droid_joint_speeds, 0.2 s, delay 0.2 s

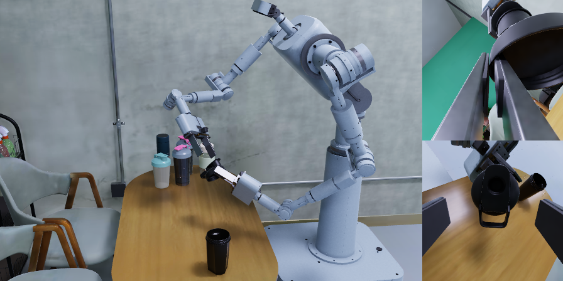R joints -2 84 46 -67 80 87 -110, 418 49 297, -35 67 -65, 61 69 38, 88. L joints -106 -102 107 -76 26 -65 55, 380 149 260, 80 -40 45, 9 -66 -75, 5. Camera 590 1770 985, -10 -93 -34, -99 11 0

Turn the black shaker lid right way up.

[-0.06, 0.10, -0.04, 0.13, -0.03, -0.13, -0.01, 0.00, 0.00, 0.00, 0.00, 0.00, 0.00, 0.00, 0.00, 1.00]
